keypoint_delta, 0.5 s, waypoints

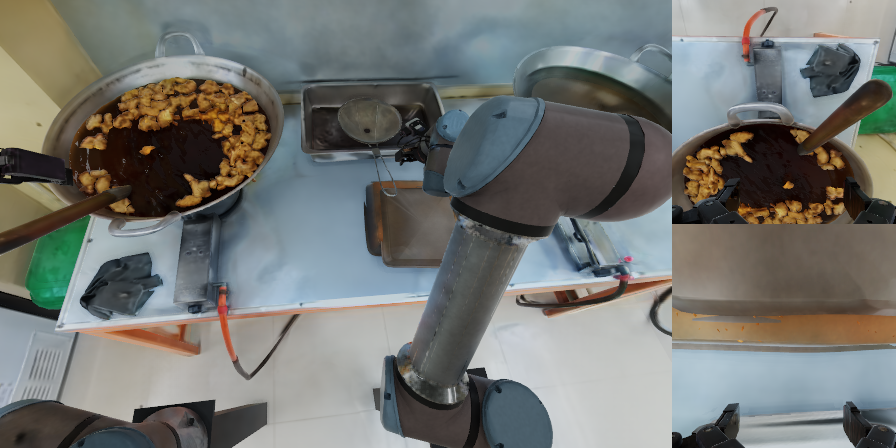R 295 771 657, -1 91 42, -100 0 -2, 88. L -399 353 249, -5 89 45, -99 0 -10, 88. Camera 856, 4 88 47, 100 -5 0

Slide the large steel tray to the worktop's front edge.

R500530500
